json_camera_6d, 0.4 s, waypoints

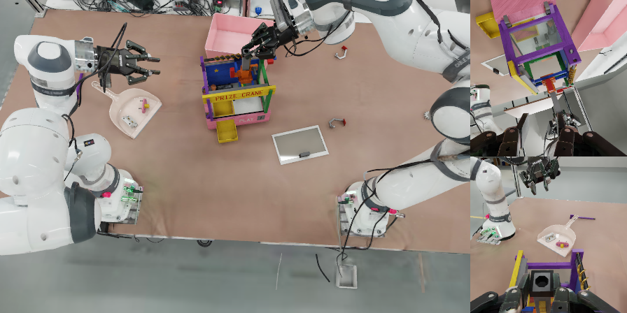R 43 -362 867, -84 30 44, -17 -93 31, 28. L -261 -301 829, 88 -5 48, -7 -100 3, 33. Camera 1090, 1 -32 -95
{"right": {"position": [0.043, -0.362, 0.867], "rotation": [-0.507, -0.186, -0.842, -0.174, -0.934, 0.312], "gripper": 0.028}, "left": {"position": [-0.261, -0.301, 0.829], "rotation": [-0.478, 0.059, 0.876, -0.075, -0.997, 0.027], "gripper": 0.033}}

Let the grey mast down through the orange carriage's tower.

{"right": {"position": [0.042, -0.347, 0.916], "rotation": [-0.507, -0.189, -0.841, -0.175, -0.933, 0.315], "gripper": 0.000}, "left": {"position": [-0.261, -0.301, 0.829], "rotation": [-0.478, 0.059, 0.876, -0.075, -0.997, 0.027], "gripper": 0.034}}
